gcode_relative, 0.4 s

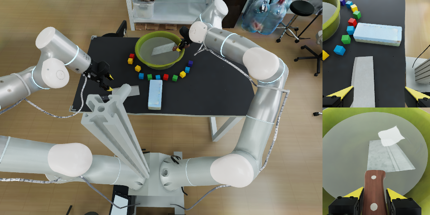R 810 -148 115, 8 57 -82, 97 -24 -7, 27. L 442 253 190, 7 -47 -88, -99 -14 0, 69. Camera -100 -32 959, 46 0 -89, 2 -100 1

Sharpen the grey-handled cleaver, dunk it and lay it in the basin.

T1 G91 G1 X0.3 Y1.8 Z-6.3 A0.0 B0.0 C0.0 S16.0
T2 G91 G1 X0.0 Y0.0 Z0.0 A0.0 B0.0 C0.0 S69.3
